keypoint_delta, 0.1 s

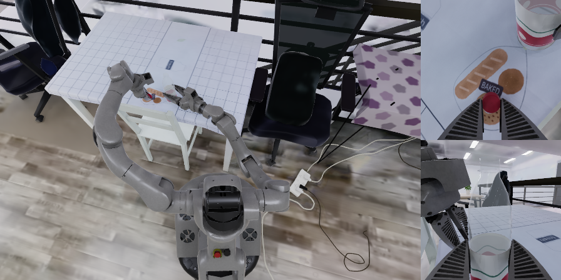R -238 958 830, -79 13 60, 60 -1 80, 66. L -377 1021 843, 7 94 35, 42 29 -86, 28. Camera 1053, -1 88 47, 100 1 0

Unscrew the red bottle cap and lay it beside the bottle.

R499499499524500531476500468 L500500500488492524511508476
